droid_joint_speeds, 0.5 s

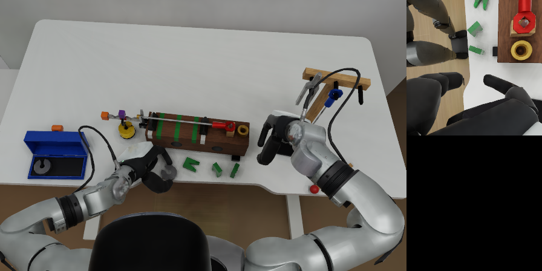R joints -36 -77 45 -19 14 50 35, 307 -216 134, -18 32 -93, 96 -14 -24, 28, tips -10 89 192, -11 134 194, -17 98 120, -37 101 116, -58 102 120. L joints -35 56 -76 -16 -23 36 16, 299 22 15, 0 -58 -81, 100 0 0, 45, tips -6 73 201, -4 133 205, 5 92 125, 26 97 121, 46 100 126. Camera -22 -13 868, 45 -7 -89, -5 -100 5

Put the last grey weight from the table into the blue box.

[0.00, 0.00, 0.00, 0.00, 0.00, 0.00, 0.00, 0.66, 0.000, 0.000, 0.000, 0.000, 0.000, 0.000, 0.000, 0.000, 0.000, 0.000, 0.000, 0.000, 0.000, 0.000, 0.000, 0.01, 0.22, 0.09, -0.25, -0.11, 0.09, 0.02, 0.67, 0.000, 0.000, 0.000, 0.000, 0.000, 0.000, 0.000, 0.000, 0.000, 0.000, 0.000, 0.000, 0.000, 0.000, 0.000]
